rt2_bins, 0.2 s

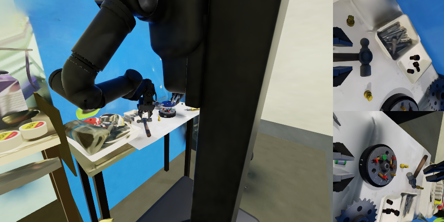R 274 -320 56, -15 75 -64, 96 25 7, 23. L 220 15 69, 44 -24 -86, -57 -82 -6, 35. Camera -402 537 393, 62 -70 -35, -75 -66 0

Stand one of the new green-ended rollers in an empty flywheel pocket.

0 127 125 128 130 132 122 197 128 128 128 128 128 128 170
